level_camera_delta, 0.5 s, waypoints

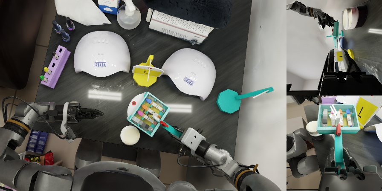R 184 779 -12, -65 62 45, 56 -1 83, 18. L -51 760 41, 100 0 -3, 0 99 13, 19. Camera 859, 11 99 13, 99 -11 0

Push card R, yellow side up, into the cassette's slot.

R518531473492548498482 L500500500500500500501
